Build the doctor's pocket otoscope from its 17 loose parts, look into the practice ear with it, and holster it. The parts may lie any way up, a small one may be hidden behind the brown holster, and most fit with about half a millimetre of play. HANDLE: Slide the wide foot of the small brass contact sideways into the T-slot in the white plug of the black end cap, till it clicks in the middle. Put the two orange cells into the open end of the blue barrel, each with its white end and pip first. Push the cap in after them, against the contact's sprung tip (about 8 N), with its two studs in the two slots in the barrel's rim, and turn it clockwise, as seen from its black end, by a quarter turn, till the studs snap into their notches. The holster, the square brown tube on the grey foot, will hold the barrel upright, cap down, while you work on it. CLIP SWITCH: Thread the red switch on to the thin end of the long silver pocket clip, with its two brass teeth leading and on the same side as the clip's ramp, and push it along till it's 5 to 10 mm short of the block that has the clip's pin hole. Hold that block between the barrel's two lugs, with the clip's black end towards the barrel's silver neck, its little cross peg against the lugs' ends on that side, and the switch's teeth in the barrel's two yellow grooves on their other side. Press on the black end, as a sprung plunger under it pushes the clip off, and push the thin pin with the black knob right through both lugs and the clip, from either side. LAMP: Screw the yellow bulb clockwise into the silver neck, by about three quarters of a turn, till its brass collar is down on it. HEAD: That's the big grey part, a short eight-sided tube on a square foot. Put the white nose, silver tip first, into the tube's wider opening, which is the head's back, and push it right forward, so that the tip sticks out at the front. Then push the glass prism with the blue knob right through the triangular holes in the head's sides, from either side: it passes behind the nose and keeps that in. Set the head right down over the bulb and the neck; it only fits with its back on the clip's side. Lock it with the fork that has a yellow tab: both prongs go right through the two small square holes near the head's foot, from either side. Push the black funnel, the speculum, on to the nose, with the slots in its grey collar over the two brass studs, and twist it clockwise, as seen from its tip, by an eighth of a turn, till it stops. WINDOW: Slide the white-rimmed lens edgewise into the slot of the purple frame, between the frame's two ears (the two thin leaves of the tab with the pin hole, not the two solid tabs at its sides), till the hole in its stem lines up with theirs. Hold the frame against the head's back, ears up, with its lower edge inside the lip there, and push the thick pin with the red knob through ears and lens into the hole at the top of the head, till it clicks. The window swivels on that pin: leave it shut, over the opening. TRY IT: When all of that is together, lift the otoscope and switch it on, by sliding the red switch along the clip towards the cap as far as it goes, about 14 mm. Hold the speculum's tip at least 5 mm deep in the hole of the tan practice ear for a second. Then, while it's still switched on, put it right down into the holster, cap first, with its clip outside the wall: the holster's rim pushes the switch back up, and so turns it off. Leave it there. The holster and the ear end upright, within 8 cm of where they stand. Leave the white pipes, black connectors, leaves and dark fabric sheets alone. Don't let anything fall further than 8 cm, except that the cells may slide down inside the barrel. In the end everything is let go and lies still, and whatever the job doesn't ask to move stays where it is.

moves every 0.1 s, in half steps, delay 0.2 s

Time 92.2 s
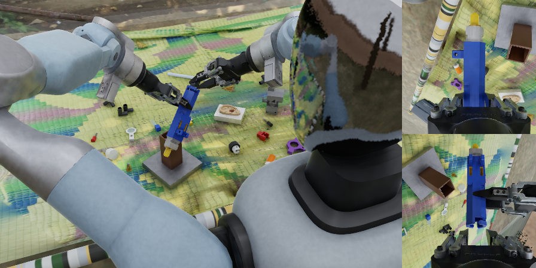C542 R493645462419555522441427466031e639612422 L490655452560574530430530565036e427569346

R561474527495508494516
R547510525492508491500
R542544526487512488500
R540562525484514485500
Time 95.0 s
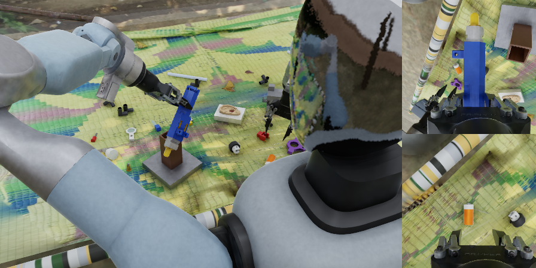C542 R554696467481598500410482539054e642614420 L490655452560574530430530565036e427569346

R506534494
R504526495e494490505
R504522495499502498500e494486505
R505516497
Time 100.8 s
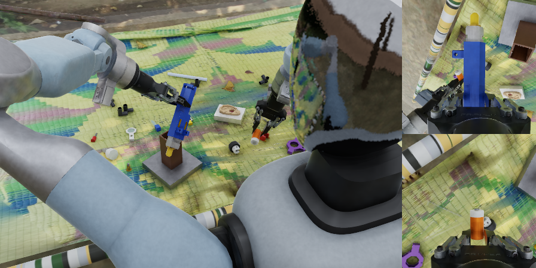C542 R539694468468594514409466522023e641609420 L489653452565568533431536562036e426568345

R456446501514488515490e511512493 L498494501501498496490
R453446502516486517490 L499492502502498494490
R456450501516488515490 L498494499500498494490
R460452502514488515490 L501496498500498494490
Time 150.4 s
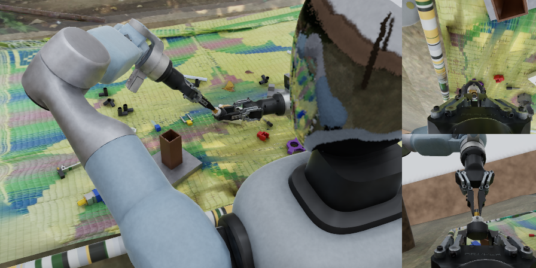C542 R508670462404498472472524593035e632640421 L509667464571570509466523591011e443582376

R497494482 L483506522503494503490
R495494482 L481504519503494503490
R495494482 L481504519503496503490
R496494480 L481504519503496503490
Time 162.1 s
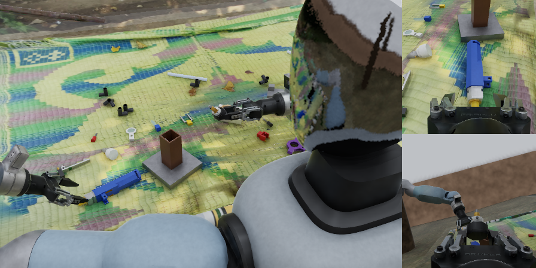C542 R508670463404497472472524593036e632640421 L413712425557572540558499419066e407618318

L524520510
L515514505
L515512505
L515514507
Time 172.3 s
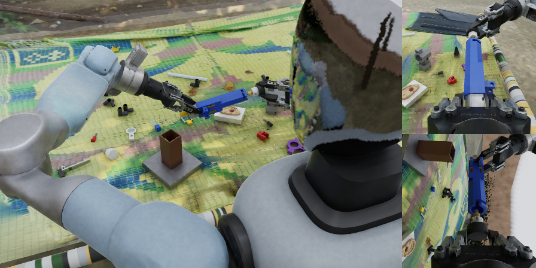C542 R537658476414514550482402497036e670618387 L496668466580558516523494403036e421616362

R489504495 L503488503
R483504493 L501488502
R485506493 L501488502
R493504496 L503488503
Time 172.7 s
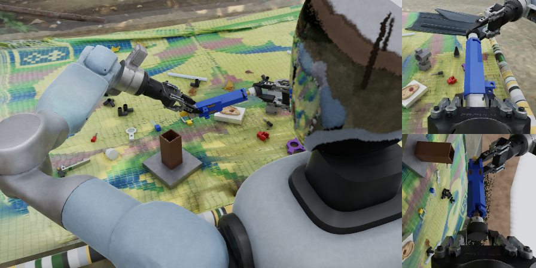C542 R535658475414514550482402497036e670619388 L496668466580558516523494403036e421616362

R499504498 L503488503
L501488502
L501488502
L503488503
L503488503
L501488502
L501488502
L503488503
L503488503
L501488502
L501488502
L503488503
L503488503
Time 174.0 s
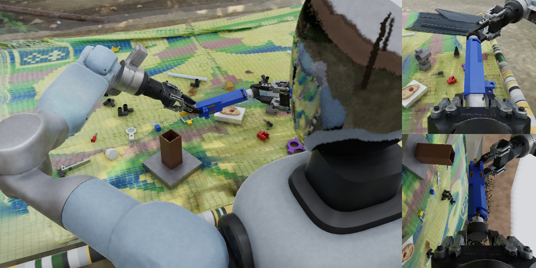C542 R533659475414514549482402497036e669620389 L496668466580558516523494403036e421616362

L501488502
L501488502
L503488503
L503488503
L501488502
L501488502
L503488503
L503488503
L501488502
L501488502
L503488503
R498500499 L503488503
R498500499498498499490 L501488502
R496500499 L501488502
R497498503 L503488503
R495496503 L503488503
R495496503 L503486503
R495496503 L503486503
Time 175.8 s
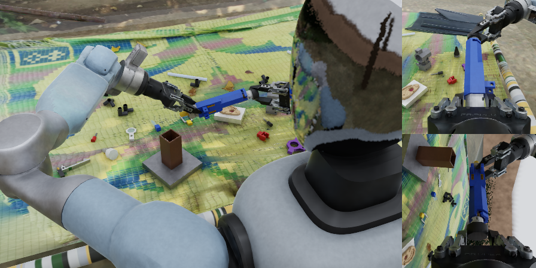C542 R532660474414515548482402498036e669620389 L496668466580558516523494403036e421616362

R494496500 L503486503
R492496500 L503486503
R492496500 L504486501
R487498496 L506488502
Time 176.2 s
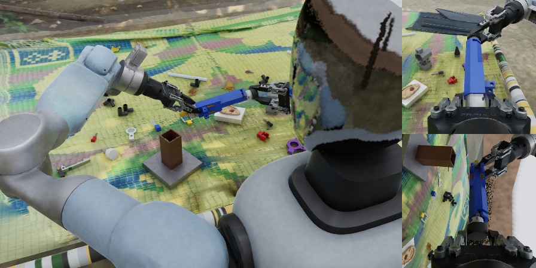C542 R532660474414515549481402498036e669620390 L496668466580558516524495403036e421616362

R483500495 L506488502
R481500492 L508488500
R478500489 L511488499
R475500486 L513486498
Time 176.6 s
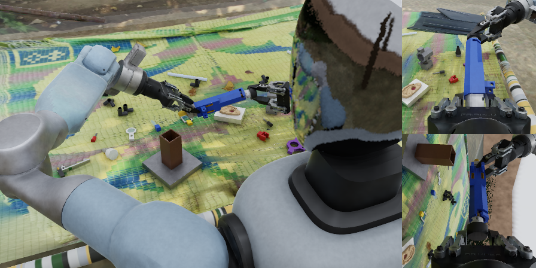C542 R531660475415515550481402498036e668621391 L495668466579559517524495403036e421616361

R474500484 L516486496
R472500481 L518486497
R469500478 L520484496501504496490
R468500475499494502490 L523484494501504496490
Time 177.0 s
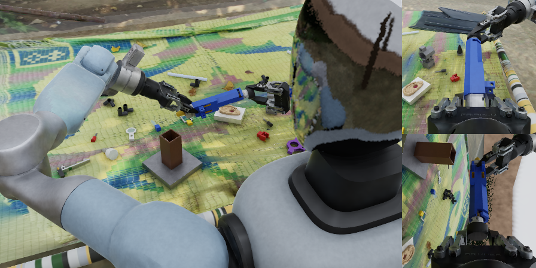C542 R530661476415515551481402498036e668621392 L494668467579559518525495403036e421616361

R500500500500500500490 L525484495502506494490
R500500500 L529484494502506494490
L526484496501506496490
R491500495 L518486497
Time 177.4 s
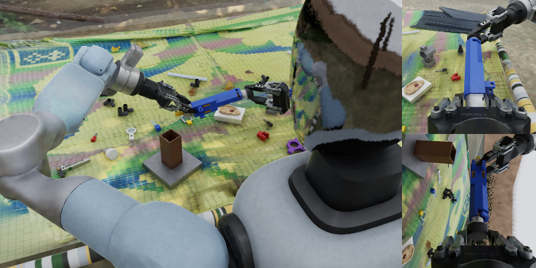C542 R529661476416515552481402498036e667622392 L494668467579559517525495403036e421616361

R492498493 L518486497
R492498493 L518486497
R492498493 L518486497
R497496495499496502490 L518486497
R502492494499494504490 L518486497
R503492497499494504490 L518486497
R504490499499494504490 L515488498
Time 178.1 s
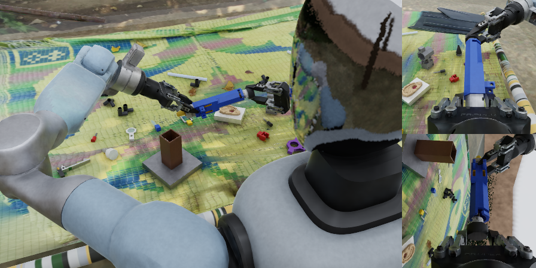C542 R530661476416515551481402498036e667622392 L494668466579559517525495403036e421616361

R506490500499494504490 L511490499
R506490500501496504490 L509490499
R504492501 L506492500
L504494501
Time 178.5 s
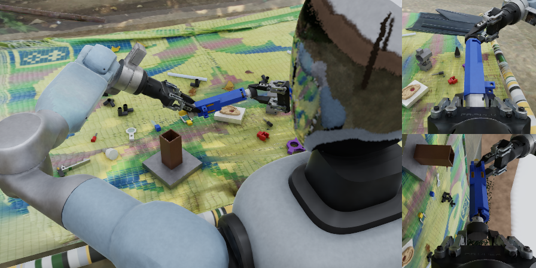C542 R532660476413514547483401498036e668621391 L496667466580558516523495403036e421616362

L502494501
L502494501
L502494501
L502496501
L502496501
L500496500
L500496500
L500496500
L500496500
L500496500
L502496501
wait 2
R497498495
R497496491
R493494488501502498490
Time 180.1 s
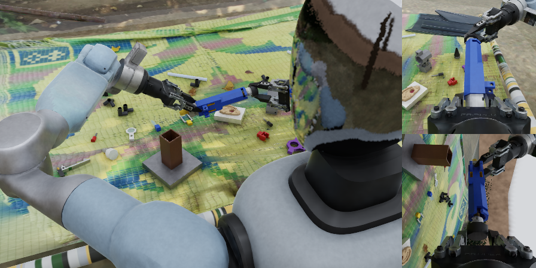C542 R532659476413513547484401498036e668621390 L496666466580558516523495403036e421616362

R492494485
R492494485
R490494486
R489496488
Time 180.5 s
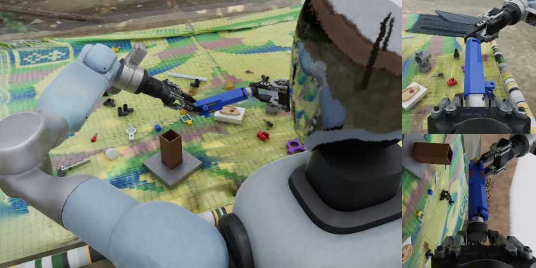C542 R532659476414513549483401498036e669620390 L497666466580558516523495403036e421616362

R487496488
R485496487
R483498486
R477498485
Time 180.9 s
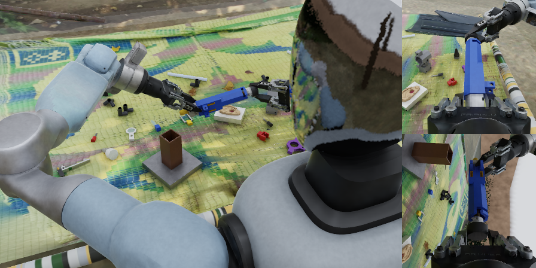C542 R532658476414514550483401498036e669620390 L496666466580558516523495403036e421616362

R472500481
R467500477 L504498499
R464500474 L509498499
R468500474499494502490 L511498497
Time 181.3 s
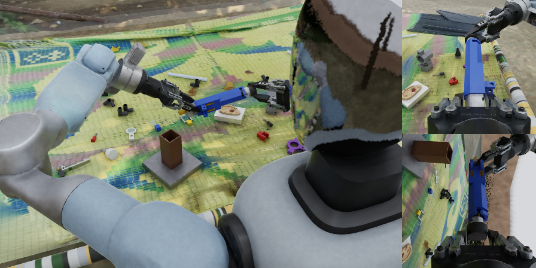C542 R531659476415514551483402497036e668621391 L495666466580558517524495403036e421616361

R466500469499492502490 L516496496
R458500466498492501490 L518496497
R462500465498492501490 L518496495
R500500500500500500490 L523494494
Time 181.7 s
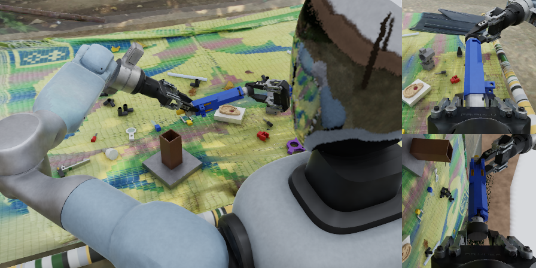C542 R529659477416514552482402497036e667622392 L494667467579558517525495403036e421616361

R500500500 L525492495
R497500497 L523494494
R494500494 L519494491
R494500494 L519494491
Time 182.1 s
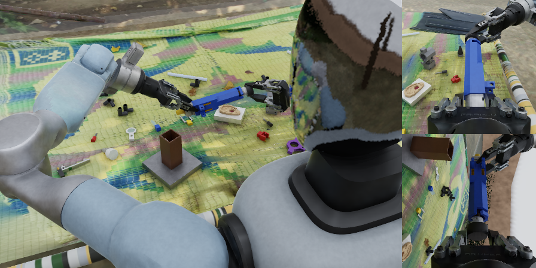C542 R529660478416514553482402497036e667622393 L494667467579558518525495403036e421616361

R498498493498496501490 L519494491
R504496493498492501490 L519494491
R504496493498492501490 L519494493
R507494496499492504490 L516494496
R509492497499490504490 L514496496
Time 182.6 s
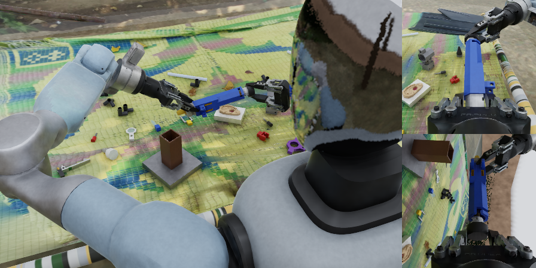C542 R530660477415514550482402498036e667621392 L495667467579558517525495403036e421616361

R509494499498492501490 L509498497
R504496499 L507500498
L504500499
hold
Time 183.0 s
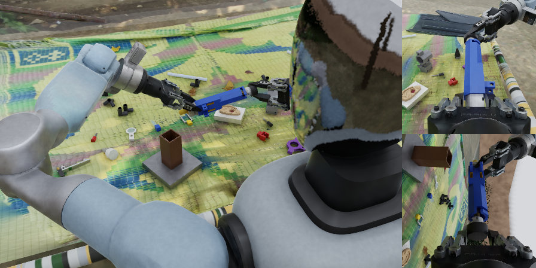C542 R532659477412513545484401498036e668621391 L496666466580558516523495403036e421616362

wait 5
R497498495500502500490
R495496488
R495496484500504500490
R493496481
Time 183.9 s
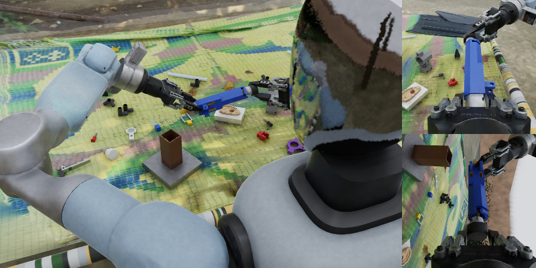C542 R532658477412514546484401498036e668620391 L497666466580557516523495403036e421616362

R493498483
R492502485
R490502486
R487504488
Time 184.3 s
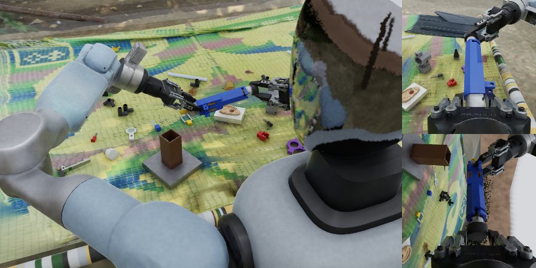C542 R532657476414514549483401498036e669620390 L497666466580557516523495403036e421616362

R485504487
R484504485
R478504483
R470506480
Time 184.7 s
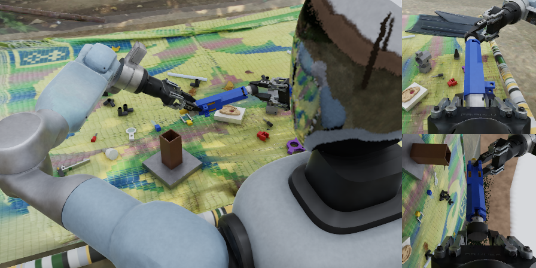C542 R532657476414514549483401498036e669620390 L497666466580557516523495403036e421616362

R473504479
R472504475 L507500498
R466506473 L509500499
R467506471500494500490 L509500499
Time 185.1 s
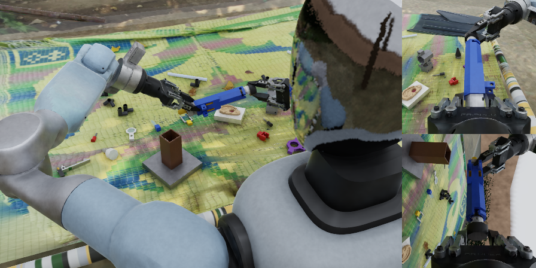C542 R531658476415514550483401499036e668621391 L495666466580558517524495403036e421616361

R464504468500492500490 L514498496
R459506464498492501490 L516498496
R455506463498492501490 L518496497
R500500500500500500490 L521494494
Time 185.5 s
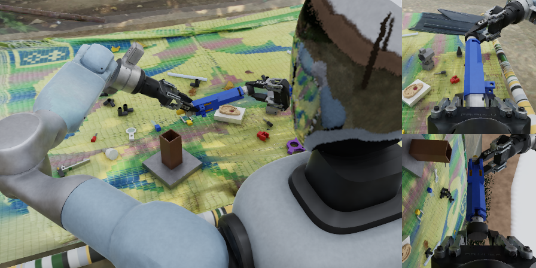C542 R529658477415514552482402498036e667621392 L494667467579558517524495403036e421616361

R500500500 L525492493
R497500497 L523492494
R491502495 L519494493
R492502493 L519494493
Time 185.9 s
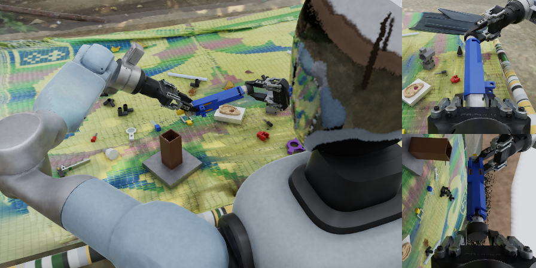C542 R529658478416514553482402498036e667622393 L494667467579558518525495403036e421616361

R492502493 L519494493
R499500496 L519494493
R505498497 L519494493
R511498499 L517494493
R512498502 L514494494
R510500503 L509496497
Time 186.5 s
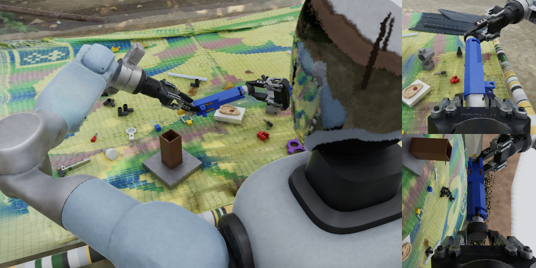C542 R530658478416514552482402498036e667621392 L495667467579558517524495403036e421616361

R511498505 L505498497
R514498509 L503498497
R516498509
R514500510
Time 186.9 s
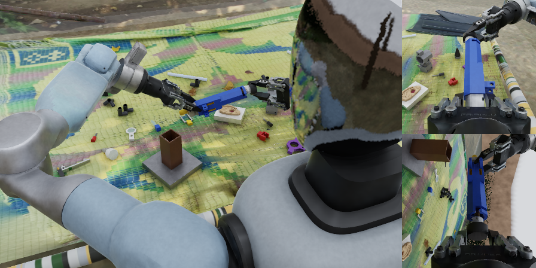C542 R531658477415514551482402498036e668621391 L496666466580558516523495403036e421616362

R509502511
R509502511
R509502511
R509502511
R509502511
R509502511
R507502511
R508502509
R506502508
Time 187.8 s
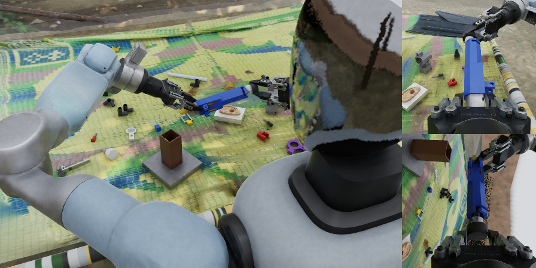C542 R532657477415514550483402498036e669620390 L497666466580557516523495403036e421616362

R506502506
R508500502
R509500497
R509500492500498500490
R504502487
R501502490
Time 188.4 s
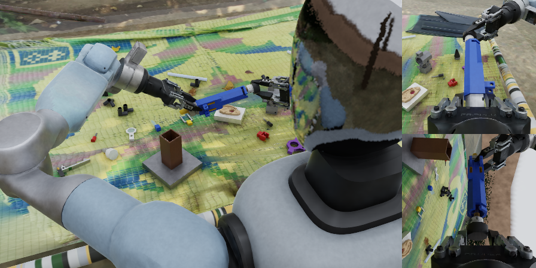C542 R534657477415514551482402498036e669620389 L497666466580557516523495403036e421616362

R497502491
R495502490
R494502492
R494502492
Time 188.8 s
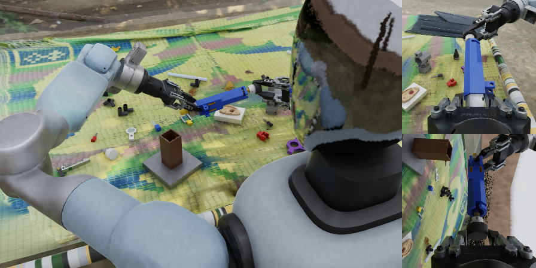C542 R535657477415514551482402498036e670619388 L497666466580557516523495403036e421616362

R496502493
R496502493
R494502492
R494502492
R496502493
R496502493
R494502492
R494502492
R496502493
R496502493
R494502492
R494502492
R496502493
R496502493
R494502492
R494502492
R496502493
R496502493
R494502492
R494502492
R491504487500494500490
R488504484498494499490
R488506486498494499490
R486504485
R489502488
R492502491
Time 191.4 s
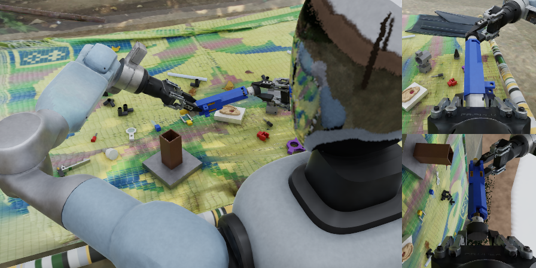C542 R533658475414515548482402498036e669619389 L497666466580557516523495403036e421616362

R493502489
R494500492
R494500492
R494502492
R494502492
R494500492
R494500492
R494502492
R494502492
R494500492
R494500492
R494502492
R494502492
R494500492
R494500492
R494502492
R494502492
R494500492
R494500492
R494502492
R494502492
R494500492
R494500492
R494500492
R492500491501498502490
R492500491
R494504492
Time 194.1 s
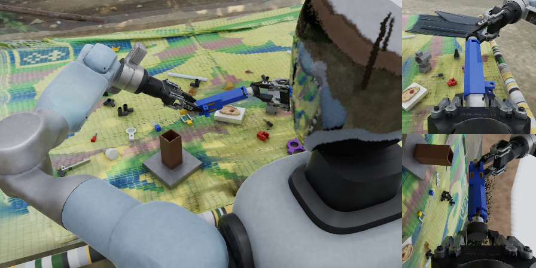C542 R533658475414514548482402497036e669619389 L497666466580557516523495403036e421616362

R494502494
R492502493
R492502493
R494504494
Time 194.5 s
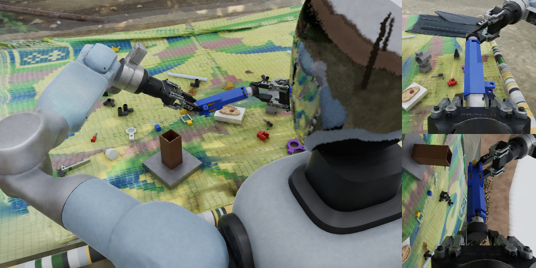C542 R532658475413513548483402497036e669620389 L497666466580557516523495403036e421616362

R492504491
R492504491
R490504491
R488504490
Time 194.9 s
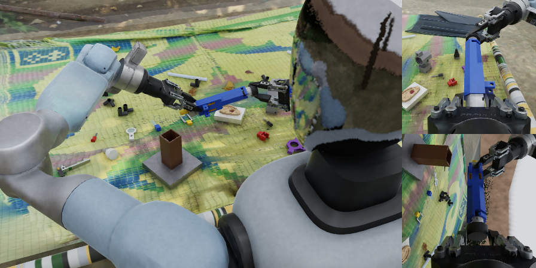C542 R532658475413513548483401497036e669620390 L497666466580557516523495403036e421616362

R490502491
R494502492
R494502492
R494502492
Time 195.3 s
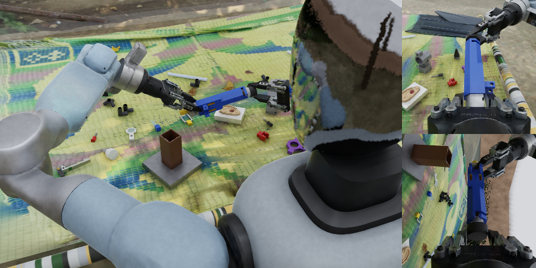C542 R531658475413513548483401497036e669620390 L497666466580557516523495403036e421616362

R494502492
R494502492
R494502492
R495502494
R497500495
R497500495
R497500495
R497500495
R497500495
R497500495
R499500498
hold
R495502496498500501490
R491502495498502501490
R485502493
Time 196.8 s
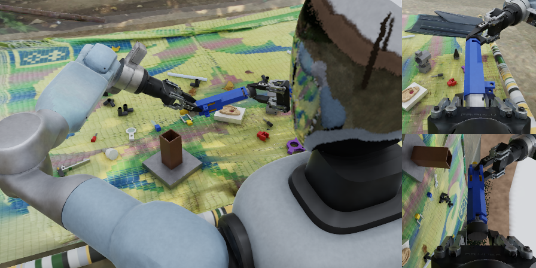C542 R530658474413513548483401497036e668620390 L497666466580557516523495403036e421616362

R483504493
R484502491
R481502488 L504498499
R477502487 L506498500
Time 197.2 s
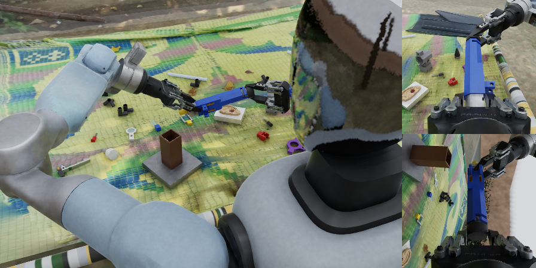C542 R529659474414514550483401498036e668621391 L496666466580558516523495403036e421616362

R477502485 L507496498
R477502485 L509496499
R474502482 L509496499
R474500482 L511496497
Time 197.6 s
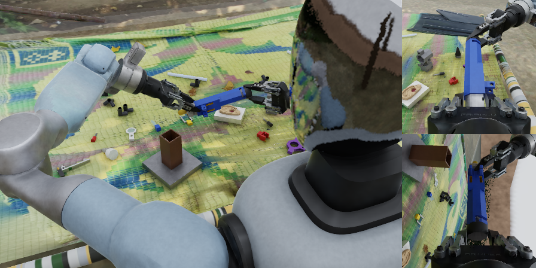C542 R527659474415514550483401498036e667622393 L495667466580558517524495403036e421616361

R473500479 L514494496
R470500476 L516492496
R468500474499494502490 L518492495
R500500500500500500490 L521492494
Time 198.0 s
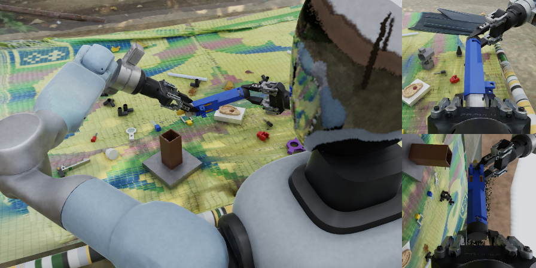C542 R526660475415514551483402498036e666623394 L494667467579558517525495403036e421616361

R500500500 L523490494
L523490494
R494500498 L519490493
R495500496 L519490493
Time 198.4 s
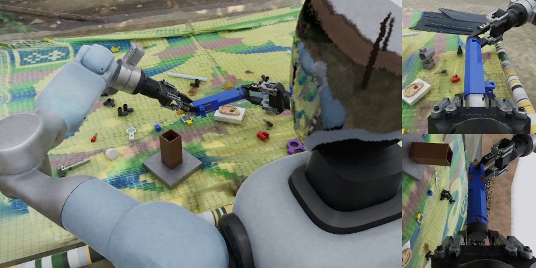C542 R526660475416514552482402498036e666623394 L494667467579559518525495403036e421616361

R495500496485502495490 L519490493
R495502496471504491490 L519490493
R493492496469504493490 L519490493
R493490496467504492490 L519490493
